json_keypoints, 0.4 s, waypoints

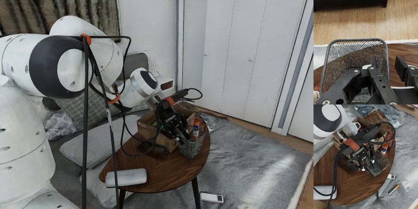R 509 -82 105, -5 -71 -70, -98 17 -10, 36. Camera -38 -365 586, 71 54 -46, 59 -81 -5
{"arm": {"points": [514.6, 3.9, 188.7, 535.9, -86.2, 107.5, 481.3, -76.8, 101.8]}}

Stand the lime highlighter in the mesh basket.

{"arm": {"points": [526.5, 19.0, 274.2, 547.7, -56.3, 179.0, 494.6, -39.2, 170.3]}}
